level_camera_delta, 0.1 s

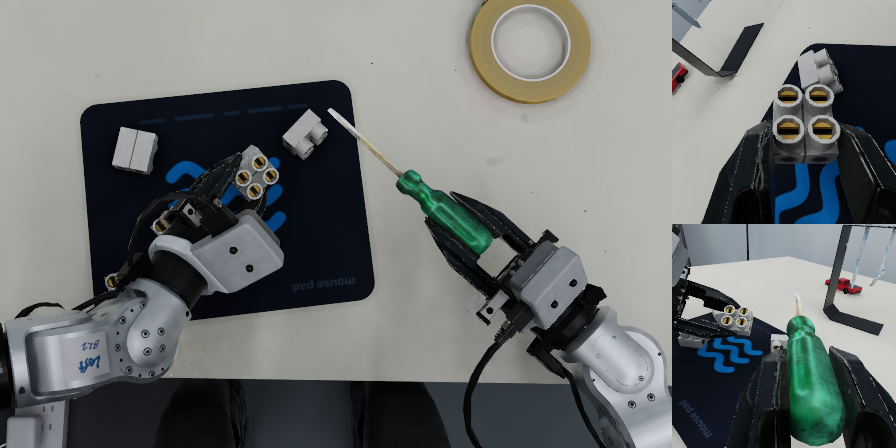R 113 611 93, -73 5 68, 68 -7 73, 23. L -52 669 132, 46 40 79, 57 55 -61, 32. Camera 728, 4 99 14, 100 -4 0

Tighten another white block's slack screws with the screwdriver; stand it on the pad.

R503500502507500493477 L521505476482503483468
